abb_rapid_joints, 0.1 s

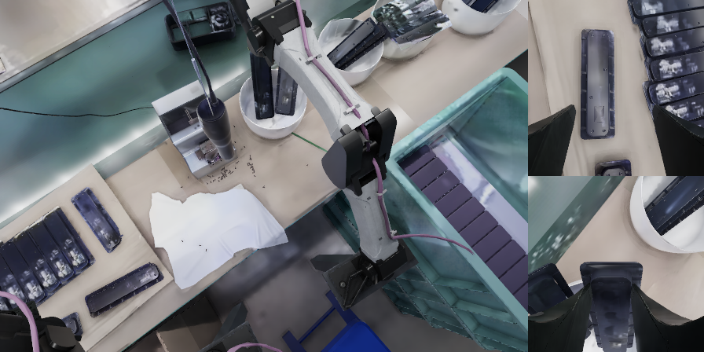R joints 3 137 140 -63 41 34, 541 -292 175, 41 -64 -65, -73 -66 20, 36. L joints 35 79 47 -8 -37 -38, 249 496 137, 16 84 -52, 98 -9 16, 74. Camera 153 0 759, 23 -13 -96, -50 -87 0
T_ROB_R: MoveAbsJ [2.7,136.9,139.8,-62.8,41.4,33.8], vmax, fine, tool0;
T_ROB_R: g_MoveTo 36.5;
T_ROB_L: MoveAbsJ [34.8,79.3,47.0,-8.0,-36.9,-37.6], vmax, fine, tool0;
T_ROB_L: g_MoveTo 73.8;

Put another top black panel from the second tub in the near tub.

T_ROB_R: MoveAbsJ [2.8,136.5,138.9,-62.9,41.9,33.8], vmax, fine, tool0;
T_ROB_R: g_MoveTo 14.9;
T_ROB_L: g_MoveTo 76.1;
